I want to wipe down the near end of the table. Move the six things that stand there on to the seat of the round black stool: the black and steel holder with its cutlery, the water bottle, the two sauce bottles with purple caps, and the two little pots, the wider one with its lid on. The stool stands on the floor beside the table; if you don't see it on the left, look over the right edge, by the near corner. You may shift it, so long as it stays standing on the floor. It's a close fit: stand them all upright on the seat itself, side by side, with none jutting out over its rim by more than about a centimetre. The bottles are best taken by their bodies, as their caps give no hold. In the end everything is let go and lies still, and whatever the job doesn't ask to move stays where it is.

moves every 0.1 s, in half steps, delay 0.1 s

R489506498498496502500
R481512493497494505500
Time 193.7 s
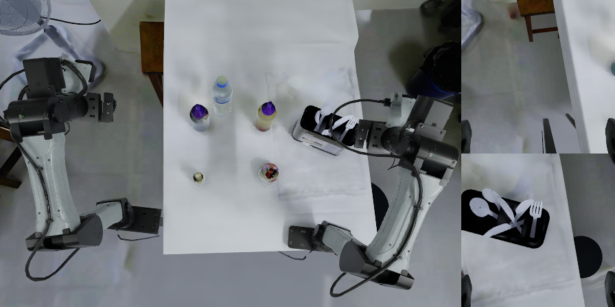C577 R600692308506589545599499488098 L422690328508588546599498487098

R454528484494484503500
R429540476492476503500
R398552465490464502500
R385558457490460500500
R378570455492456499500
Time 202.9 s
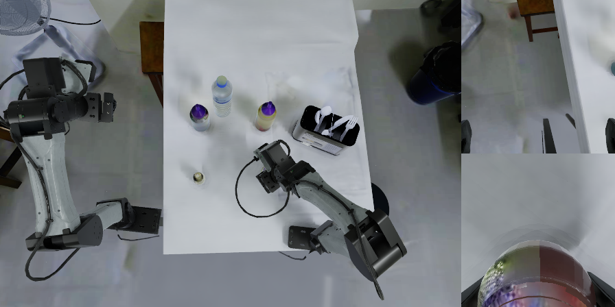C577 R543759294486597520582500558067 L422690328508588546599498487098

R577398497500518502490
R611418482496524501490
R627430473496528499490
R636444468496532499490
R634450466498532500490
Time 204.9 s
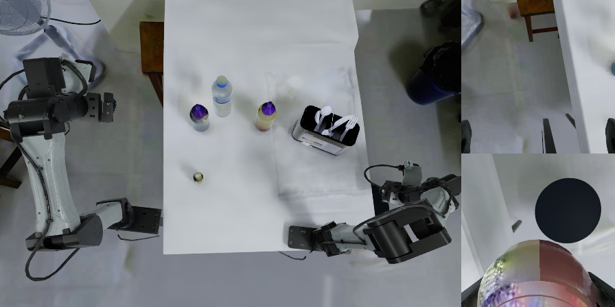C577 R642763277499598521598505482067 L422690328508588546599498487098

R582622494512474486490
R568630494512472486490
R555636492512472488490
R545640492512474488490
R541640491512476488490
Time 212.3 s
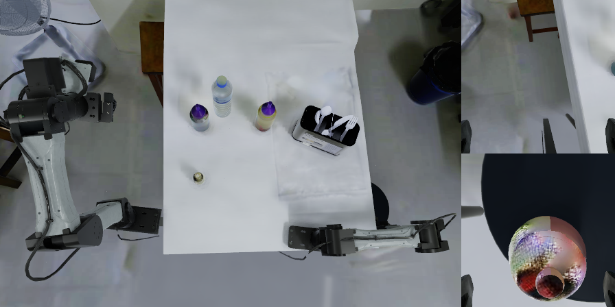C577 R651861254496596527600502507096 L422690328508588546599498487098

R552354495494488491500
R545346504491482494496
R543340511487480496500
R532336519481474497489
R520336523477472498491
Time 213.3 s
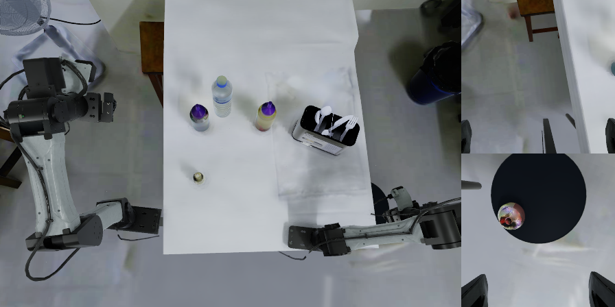C577 R664804262500599515594495533075 L422690328508588546599498487098

R445340498451468488500
R432346494452468484500
R424350493452468480500
R405364492456468481500
R396372496460470481500
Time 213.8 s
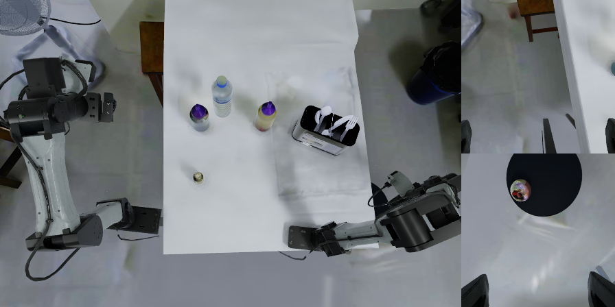C577 R654773269508600495584496555074 L422690328508588546599498487098

R382390497469472485500
R372402498475474486500
R359422495483478493500
R353434494487480498500
R348448490492482503500
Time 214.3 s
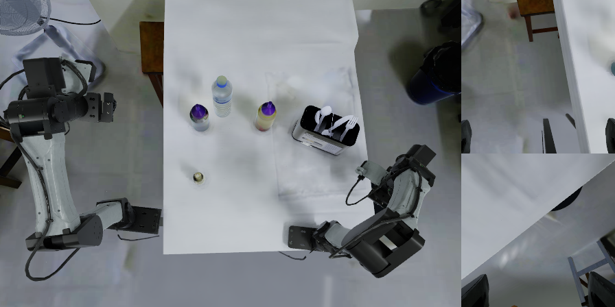C577 R627750276520597487563497577074 L422690328508588546599498487098

R348458490497484507500
R346466491502488514500
R344470493507490519500
R345472499510494523500
R346470505513496526500
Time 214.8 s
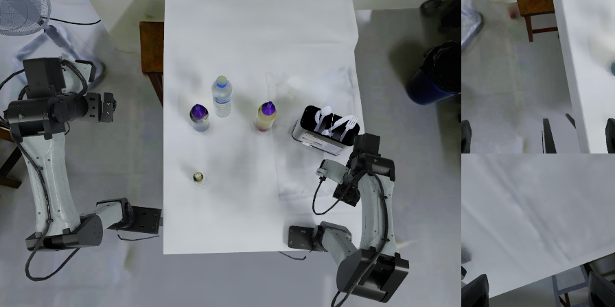C577 R599743279515598492547500588074 L422690328508588546599498487098

R348466515513500528500
R346460527517504529500
R343456534519506529500
R344458536515508528500
R340458538515512526500
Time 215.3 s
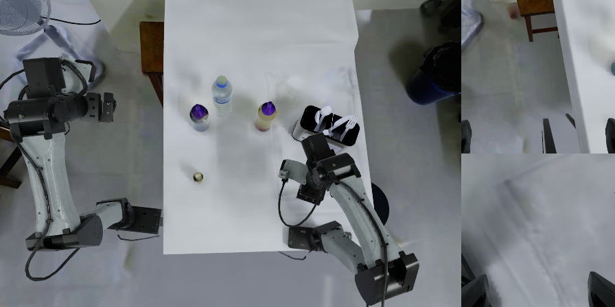C577 R564738282497600498533503594074 L422690328508588546599498487098

R337456543517516525500
R330454540517518525500
R330452538517520525500
R327454533516522524500
R328456526516524522500
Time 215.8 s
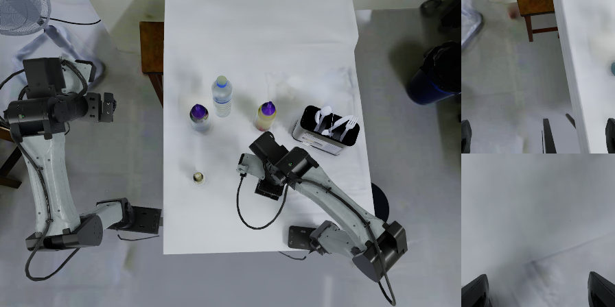C577 R535732285487599501532504595074 L422690328508588546599498487098

R333466521513526518500
R339476518515528516500
R361494520515526514500
R378506520517524513500
R407520527516522511500
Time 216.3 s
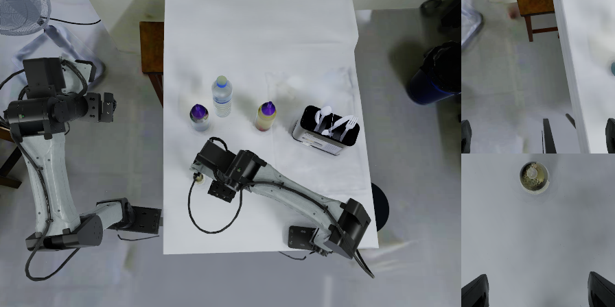C577 R504730284481598502538505593074 L422690328508588546599498487098

R424528530516518511500
R443526532516514511500
R453524533516512511500
R464514529516508511500
R474512525516506507500
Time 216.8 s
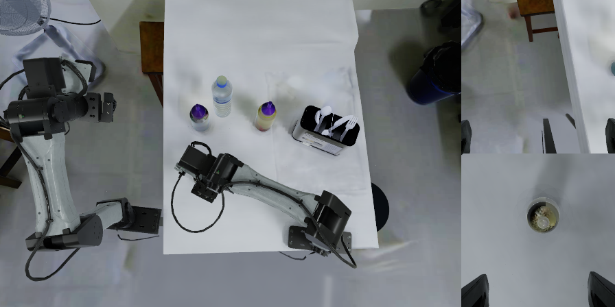C577 R492738285480598504544505590074 L422690328508588546599498487098

R481506520513506506500
R483500519513504506500
R487498517513504506500
R487498517513504504500
R489496516513504504500
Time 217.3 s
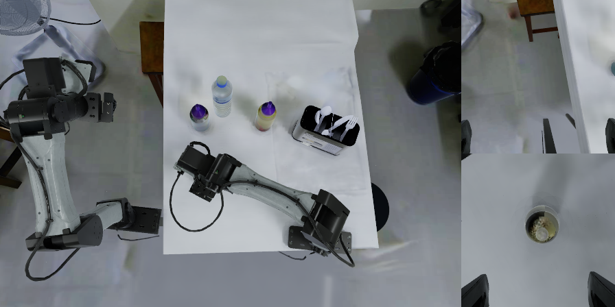C577 R491740286478597506545505589074 L422690328508588546599498487098

R487494517513504504500
R487494517513504504500
R487494517513504504500
R486494515513504504500
R487494517513504504500
R488494514511504504500
R490496514509504505500
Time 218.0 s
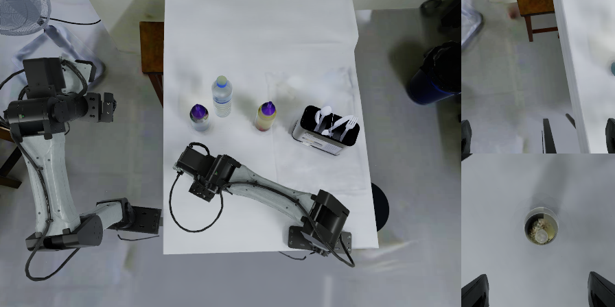C577 R490740286478597507545503589074 L422690328508588546599498487098

R490496512509504505500
R492496512509504503500
R494496511509502503500
R494496511509502503500
R494496509507502503500
R494496509507502503500
R494496511509502503500
R494496509507502503500
R494496509507502503500
R494496509507502503500
R494496509507502503500
R494496509509502503500
R494496509507502503500
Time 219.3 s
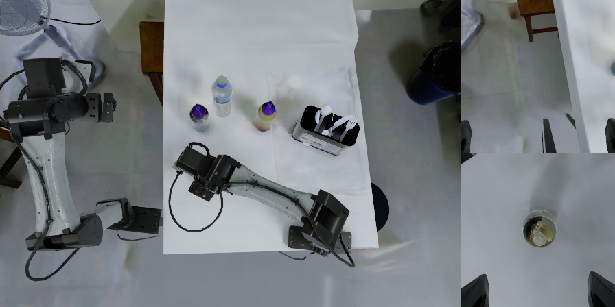C577 R490740287478597509546503589074 L422690328508588546599498487098

R495498507507502503500
R497498505
R499498504
R499496504
R497494505
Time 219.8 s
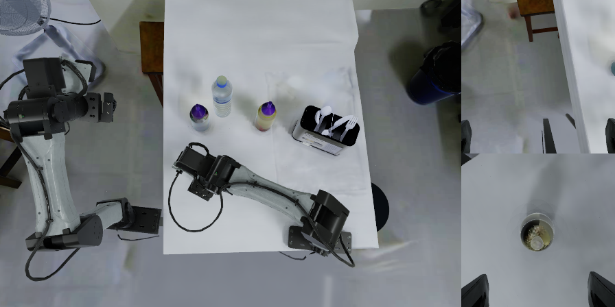C577 R490740287477597510546502589074 L422690328508588546599498487098

R495500505
R493508505
R489526508
R485544509
R479562510
R474568513
R472564515
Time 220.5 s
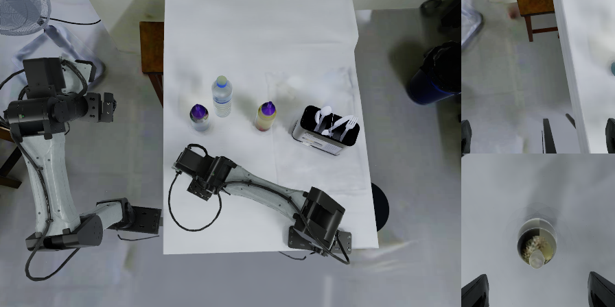C577 R488748288478597510546501589073 L422690328508588546599498487098

R472558515505502505500
R476546514505502505500
R478538514505500505500
R482524511505500505500
R485518509
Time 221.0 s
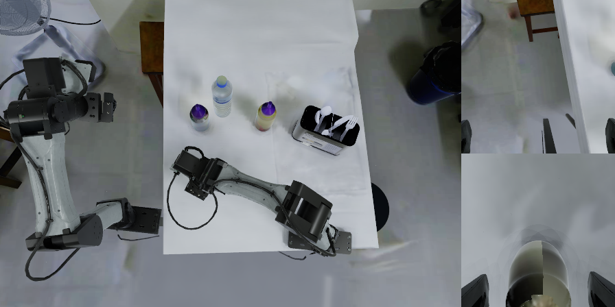C577 R485759289478597510546501589073 L422690328508588546599498487098

R491508506
R493506505
R496504503
R498504502
R498504502
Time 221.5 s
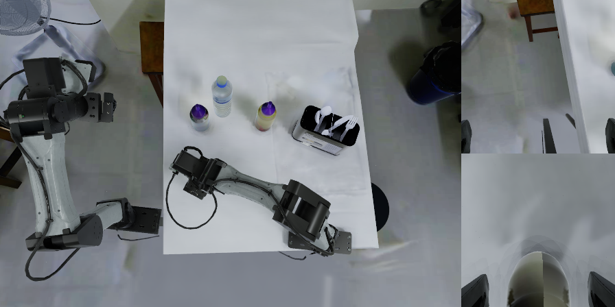C577 R484760290476597511546501589073 L422690328508588546599498487098

R498504502
R498504502
R498504502
R498504502
R500504502
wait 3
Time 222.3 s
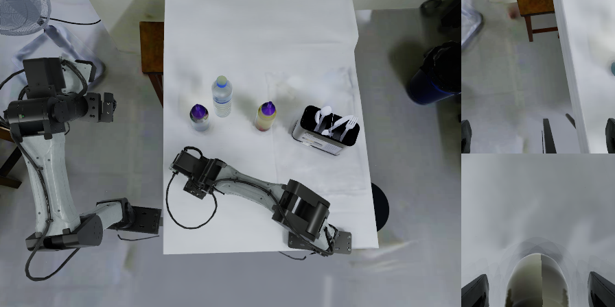C577 R484760290476597511546501589073 L422690328508588546599498487098

hold
R500500500500500500460
R500500500500500500460
R500500500500500500460
R500500500500500500461
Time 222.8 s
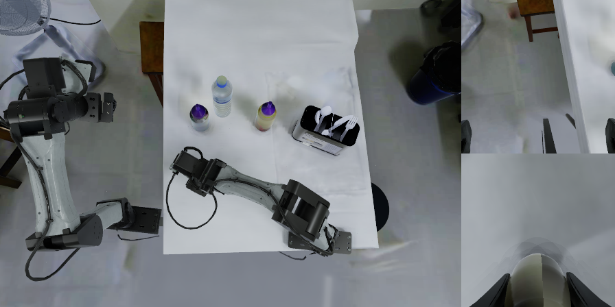C577 R484761290476596512546501589040 L422690328508588546599498487098

R500500500500500500461
R500500500500500500461
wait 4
R500492500
R500486500
R502466500
R504446501
R517420507500504500490
R533396512503508504490
